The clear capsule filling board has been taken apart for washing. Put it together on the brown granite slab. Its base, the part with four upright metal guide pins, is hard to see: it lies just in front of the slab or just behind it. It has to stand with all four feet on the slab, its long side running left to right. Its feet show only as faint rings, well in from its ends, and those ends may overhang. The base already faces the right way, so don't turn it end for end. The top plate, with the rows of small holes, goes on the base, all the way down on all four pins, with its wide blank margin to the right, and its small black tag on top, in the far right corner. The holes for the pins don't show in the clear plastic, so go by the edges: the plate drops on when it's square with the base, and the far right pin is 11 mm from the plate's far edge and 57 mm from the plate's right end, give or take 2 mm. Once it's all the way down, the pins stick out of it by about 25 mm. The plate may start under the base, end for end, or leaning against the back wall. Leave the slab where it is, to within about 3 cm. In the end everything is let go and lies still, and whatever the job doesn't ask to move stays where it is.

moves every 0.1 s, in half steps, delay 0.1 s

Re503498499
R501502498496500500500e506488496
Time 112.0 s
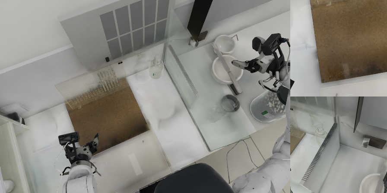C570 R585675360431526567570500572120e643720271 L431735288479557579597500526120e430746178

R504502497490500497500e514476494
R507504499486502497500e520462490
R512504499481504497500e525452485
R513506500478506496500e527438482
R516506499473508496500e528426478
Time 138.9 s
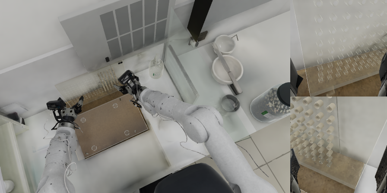C570 R464763371429529564567500574100e548687291 L405762345498519598598480506099e425691232

Le507494508
hold
hold
hold
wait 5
R500500500498500499460 L500500500498500499460
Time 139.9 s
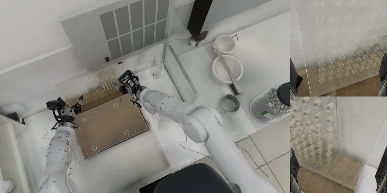C570 R464764371429529564567501574100e548688291 L405762345498519598598480506099e426691233

R500500500498500499460 L500500500498500499460
R500496500499500502472 L499500502500500500472
R490496493499498502490 L511498505500502500490
R487496489 L517496506
R486496489 L519496507
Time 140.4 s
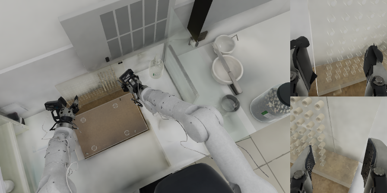C570 R466764373430529565568500573062e549688292 L403763344496520598598481508062e426690232

R490486480 L522486500e511480510
R493476472 L526474493e508464506
R493482474 L523478498
R489494481e507492504 L517484506
R486502482e505500503 L514490507
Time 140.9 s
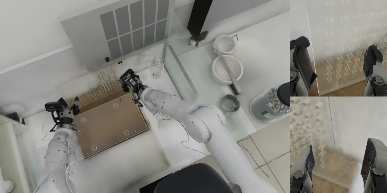C570 R467760371430529565568500573061e549684291 L404761342496521598598481508061e427686233

R488504483 L516490508
R489506481 L516490508
R489506481 L514490507
R488506483 L513490509
R488506483 L513490509
R488504483 L515490510
R488504483 L515490510
R488504483 L513490509
R488504483 L513490509
R488504483 L515490510
R490506475503496504500 L517488502508504502500
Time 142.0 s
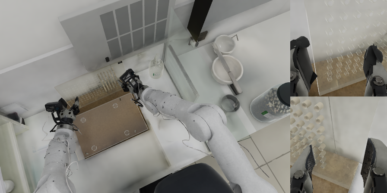C570 R467760371430529565568500573061e550684292 L404761342496522598598481508061e427686233

R493508468506496505500 L521488494512504503500
R499506453509496509500 L526488479513504506500
R501502443513498511500 L529480472515506510500
R500478440510498507500 L526456470513506506500
R497452443505496504500 L523434471510504503500
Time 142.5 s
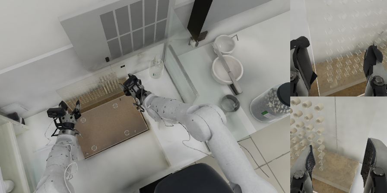C570 R470759366429517569569498572061e551683292 L407758336497511599599487505061e426684231

R493430450499496502500 L521418479504504500500
R493428454494496499500e525420485 L522418482497504496500e504414473
R493444454487496496500e529428485 L522436482490504493500e509420473
R496464454481496493500 L522456482487504491500
R496484449476494490500 L524476478479504488500
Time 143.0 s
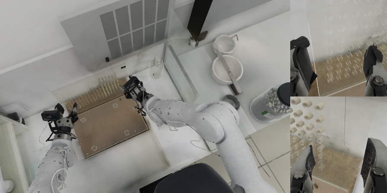C570 R472746357430522568570500572061e555668289 L408744328497516599599486505061e425667225

R498496445469494490500 L525488477472504484500
R499500444466496488500 L524490474470504483500
R497500443464496487500 L524490474471502481500
R496498445466496488500 L524492474471502481500
R498500445466496488500 L525494477472504484500
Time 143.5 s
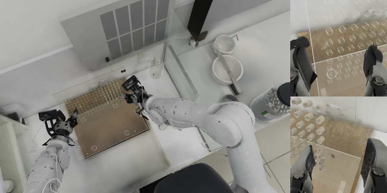C570 R474747348435549558571511570061e561656284 L411745319500544590596475512061e427654217

R497506447464494487500 L522500477472504484500
R495508451464494487500 L523504480471504481500
R492506463468496489500 L522506486471502481500
R490506466467496490500 L520508490470502483500
R492512467465498490500 L522512491470504483500
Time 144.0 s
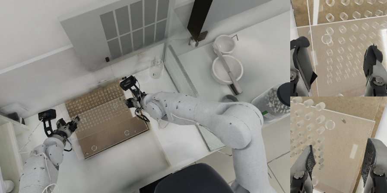C570 R477751338444574537573523565061e564653283 L413751310509569572591465523061e429649214

R491516469468498489500 L522514491472502484500
R491518469468496489500 L522518491473502482500
R492518467466496488500 L522518491471502481500
R490520466464498487500 L520518492470502483500
R490520466466498488500 L520520492470502483500
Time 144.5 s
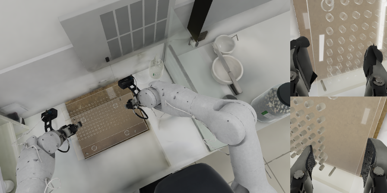C570 R479757331456589511576531557061e562658286 L415758303520586547585461535061e430653219

R491522469467498490500 L520522492471500481500
R491524469465498490500 L521522493473500482500
R489528472471498490500 L519526498478502485500
R500500500500500500500 L500500500500500500500
R500500500500500500500 L500500500500500500500
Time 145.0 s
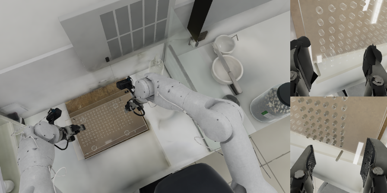C570 R479762327463593492579536550059e557666289 L419764299531591527580460544059e429661226

R509490478485498495500 L508498497495502496500
R497506492492500498500 L503504504
R497500496
R497500496 L503498504
R497500496 L504498502
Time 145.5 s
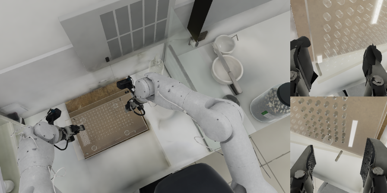C570 R480761326464593489579536549059e557666289 L419764299532591526580459544059e429661225

R497500496 L504498502
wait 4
Re478488481
Re456480463
R505498507e447480454
R505498507
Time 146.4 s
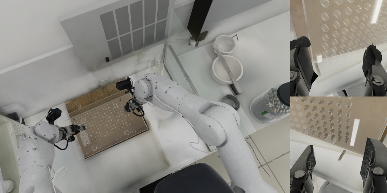C570 R479762325464592487579538548059e553665286 L419764299532591526580459544059e429661225

R504496506
R498496504
R497496501
hold
hold
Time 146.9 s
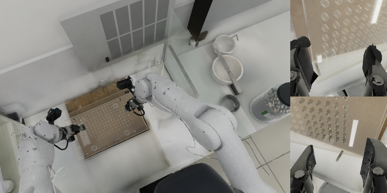C570 R480761326464593489579536549059e550664283 L419764299532591526580459544059e429661225

hold
hold
hold
hold
hold
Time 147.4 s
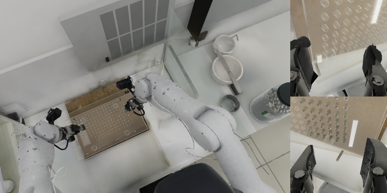C570 R480761326464593489579536549059e549664283 L419764299532591526580459544059e429661225

R500512500500498504540 L504500500502498505540
R498522504500496509540 L508500502502496510540
R503540508500494513528 L514500498502494514528
R503552512500492518509 L516500499504492520509
R505548509499494515500 L515500496503494517500
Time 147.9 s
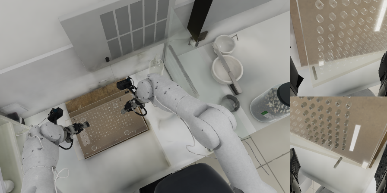C570 R478765327457589488573543554099e550666285 L421763301523593530581465546099e432657225

R504538506499498511500e521526526 L512500495502498514500
R503518504e516514517 L504502493501498507500
R501508498 L503502495
L497502496
L497502496
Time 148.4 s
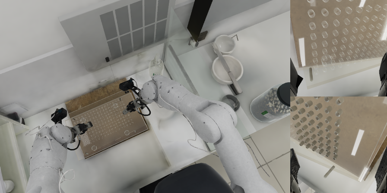C570 R479771328451586487569547555100e553671289 L423763300515594532583470548099e435652225

L497502496
L497502496
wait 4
R499512502 L496512500
R498522504 L494522499
R496522505 L494526499
R493516510 L494522499
R494506508 L496514500
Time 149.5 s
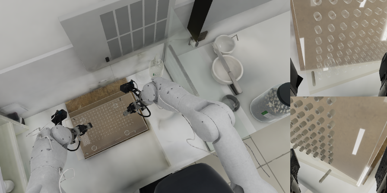C570 R479776328452586486569548554100e553673290 L422767300515594532583470548099e435654226

R494498508 L497506501
R494494508
R495494506
R496494507
R496494507
R497496505
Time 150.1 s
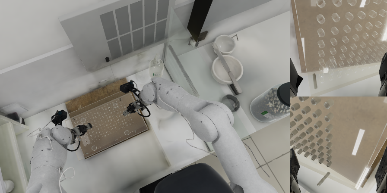C570 R479777328451586487569548554100e552674290 L422768300515594531583470548099e434655226

hold
hold
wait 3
R500500500500498500460 L500498500500500500460
R500500500500498500460 L500498500500500500460
R500500500500500500472 L500498500500500500472
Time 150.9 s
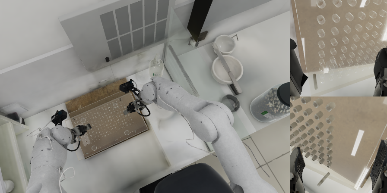C570 R479776329452587487569547555078e552675290 L421769299515594531583471548078e434655226

R491496491498500504490 L513496506501502498490
R486494489 L517494511
R486494487 L517494511
R486486489496498503500 L516488512
R485478490 L515482514503502495500
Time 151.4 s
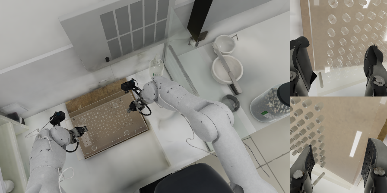C570 R481777330453587488570546555062e552675290 L419769298514594530583473549062e434656226

R482474491495498497500 L512484517500502491500
R481474493493500492500 L511490519498502486500
R479476492493500492500 L509498518497502483500
R481478489491498491500 L509500518497502483500
R483478489491498491500 L511500519497502483500
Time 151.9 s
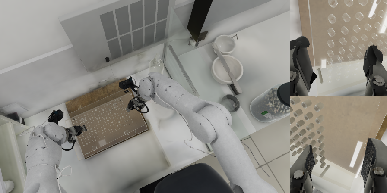C570 R481773330460590484574542552061e551676290 L419768299522594525581468550061e432660227

R480480490491500491500 L512500517497502483500
R481482489493500492500 L512498517498502486500
R483486489495500496500e495518502 L512496517500502487500
R485492490e501510503 L516494517503500490500
R484494488496498505500 L514494516504500495500
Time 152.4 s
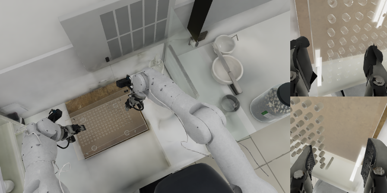C570 R480770330469593480579536550061e548680289 L418770299531593520578463551061e429667229

R487494489 L517492515
R487494489 L517492515
R487494489 L518492513
R487494489 L518492513
R487494489 L518492513
R487496489 L518492513
R487496489 L518492513
R487494489 L518492513
R487494489 L518492513
R487494489 L518492513
R487494489 L518492513
R490496480500500504500 L519494507506504496500
R492500467500502504500 L519496503506506496500
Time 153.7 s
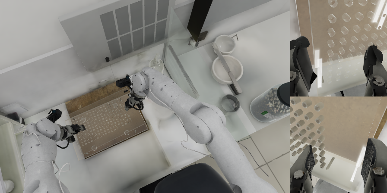C570 R480769331469593481579537549061e549680290 L418770299531593520578463551061e429667229

R495502455497502505500 L518496495505506498500
R495502455497502505500 L517496497507506499500
R493498465 L517494502505504498500
R489496477 L516492508
R486496482 L516492512
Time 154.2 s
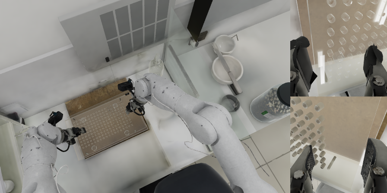C570 R481770326467593483580537548061e550673288 L418771296531593521580463547061e429665228

R486496482 L516492512
R486496482 L514492511
R486496482 L514492511
R486496482 L516492512
R486496482 L516492512
R486496482 L514492511
R486496482 L516492512
R486496482 L516492512
R486496482 L514492511
R486496482 L514492511
R487502480497500505500 L514498511
R486508478 L513502511504504497500
R487508476 L513504511
R488506479 L514502511
R487508480 L516502512
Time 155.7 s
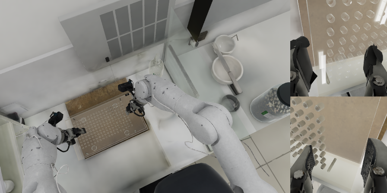C570 R481772326466593484580537547061e550672288 L418773296531593521580463547061e428666228

R489510481 L516502512
R488506483 L516500512
R487500485 L516496512
R486498484 L517494511
R486498484 L517494511
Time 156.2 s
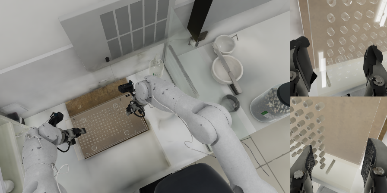C570 R481774325467593484580537547061e550673289 L417774296531593521580462547061e428667228

R487498485 L517494511
R487496485 L517494511
R486496484 L517494511
R486498484 L517494511
R487498485 L517494511
R487496485 L517494511
R486496484 L517494511
R486498484 L517494511
R487498485 L517494511
R487504485500498504500 L517500511505502498500
R487510485 L517506511507500499500
R489506481 L518500509
R486502482 L517494511
R486500482 L517492511
R486500482 L517492511
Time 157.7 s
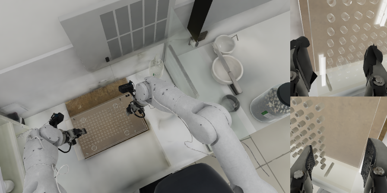C570 R481775325466593485580537547061e550674289 L418775296530593523580463546061e428667228

R486498482 L517492511
R486498482 L517492511
R486498482 L517492511
R486498482 L517492511
R486498482 L517492511
R486498482 L517492511
R486498482 L517492511
R486498482 L517494511
R486498482 L517494511
R486506482 L517500511
R486514482 L517508511
R486520482498496504500 L517514511
R487520485 L517518511
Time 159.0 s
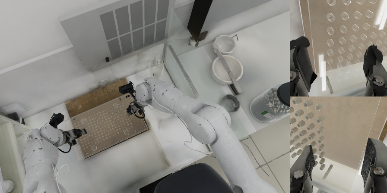C570 R481777325466593485580537547061e550675289 L417777296530593523580462547061e428668228

R487518485 L517516511
R485516486 L517514511
R485512486 L517508511503504499500
R486508487e507508508 L517504511
R486502487e508504506 L517500511
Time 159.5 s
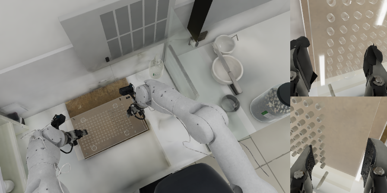C570 R481782325466593485580537548061e549678290 L417781296529593523581463546061e428671229

R485500486497500505500 L517498511
R485500486 L517498511
R486500484 L517498511
R486500484 L517498511
R486500484 L517498511
R486500484 L517496511
R486500484 L517496511
R486500484 L517496511
R486500484 L517496511
R486500484 L517496511
R486500484 L517496511
R486500484 L517496511
R486500484497498505539 L517496511502502496539
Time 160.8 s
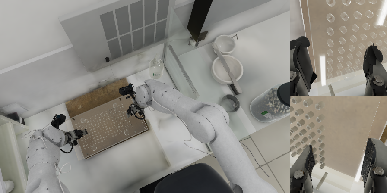C570 R481782325466593486580537548061e550678290 L417781296529593523581463546061e428671230

R486500484497498505539 L517496511502502496539
R496502489497500501525 L509498504501500498526
R504502495498500499507 L501498498500500500508
R504488497 L501486498
R504474497 L500474500
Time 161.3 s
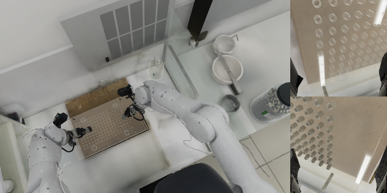C570 R479781323464592484578539548100e550677290 L420780298531592524581461544099e428670230

R503446499 L498448495
R506426496 L499428488
R507416490 L502418483
R511416483 L506422478
R510438485 L505442480
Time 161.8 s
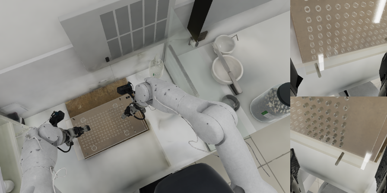C570 R480766320464592484578539548100e553667288 L421765296531592524581461544099e429660225

R507458490 L503462486
R505480494 L499484488
R503490499 L496496494
L496500494
L498500495
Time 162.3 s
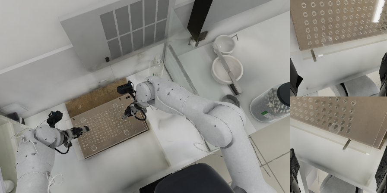C570 R481759318464592484578539548100e556661285 L422758294531592524581461544099e430654221

L497502496
L497502496
L497502496
hold
hold
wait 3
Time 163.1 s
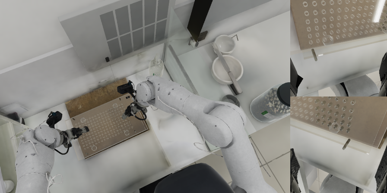C570 R481759318464592484578539548100e556660285 L422759293531592524581461544099e430654220

hold
hold
hold
hold
hold
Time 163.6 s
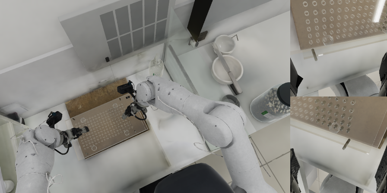C570 R481759318464592484578539548100e556660285 L422759293531592524581461544099e430654220

hold
hold
hold
hold
hold
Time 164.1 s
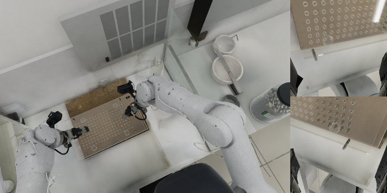C570 R481759318464592484578539548100e556660285 L422759293531592524581461544099e430654220

done
